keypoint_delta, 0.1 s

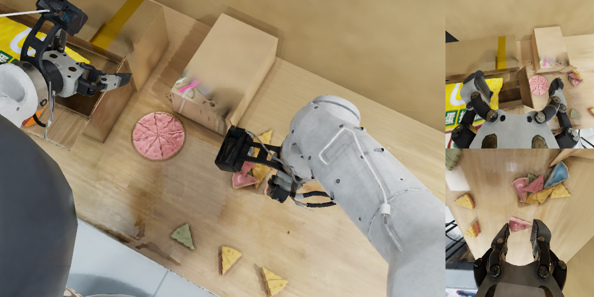R 98 886 290, -18 98 7, 37 0 93, 45. L -207 750 467, 48 56 68, 82 0 -58, 120. Camera 965, 0 93 37, 100 0 0

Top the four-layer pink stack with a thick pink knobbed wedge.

R499497474509499505489499488
